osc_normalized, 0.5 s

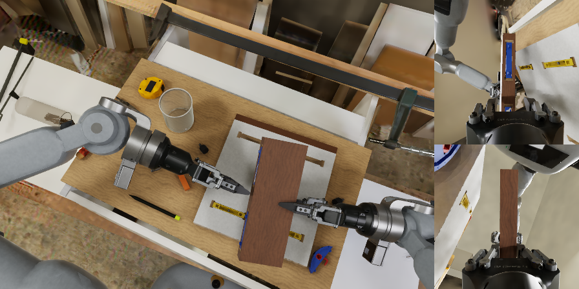R 342 -48 503, -27 95 15, -37 -25 90, 28. L 330 38 519, 8 -94 -32, 32 33 -89, 50. Camera 167 18 1161, 34 15 -93, 42 -91 0

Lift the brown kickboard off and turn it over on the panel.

[0.000, 0.000, 0.000, 0.000, 0.000, 0.000, 1.00, 0.009, -0.157, -0.012, -0.075, -0.052, -0.070, 0.02]
